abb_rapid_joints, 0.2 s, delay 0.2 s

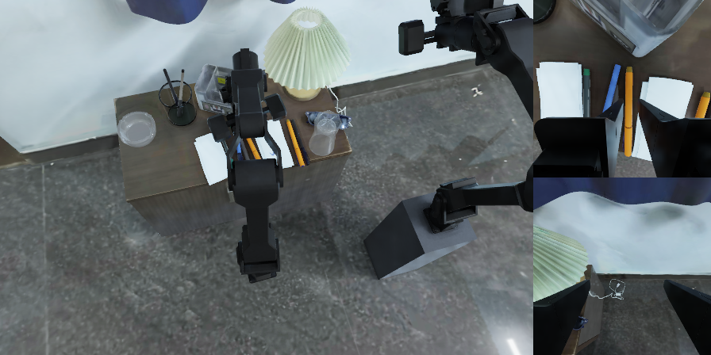R joints 0 70 75 -44 1 -1, 353 -232 284, 77 -2 -64, 0 -100 2, 86. L joints -10 100 68 -47 -3 -18, 343 176 52, 19 1 -98, 15 -99 1, 17. Camera -165 266 900, 39 -11 -91, -26 -97 1
T_ROB_R: MoveAbsJ [-0.2,70.0,74.8,-44.5,1.0,-0.7], vmax, fine, tool0;
T_ROB_R: g_MoveTo 85.6;
T_ROB_L: MoveAbsJ [-10.4,100.1,67.9,-47.5,-2.5,-18.4], vmax, fine, tool0;
T_ROB_L: g_MoveTo 17.0;

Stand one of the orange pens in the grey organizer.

T_ROB_L: MoveAbsJ [-11.0,100.3,68.0,-47.9,-3.1,-18.9], vmax, fine, tool0;
T_ROB_L: g_MoveTo 17.6;
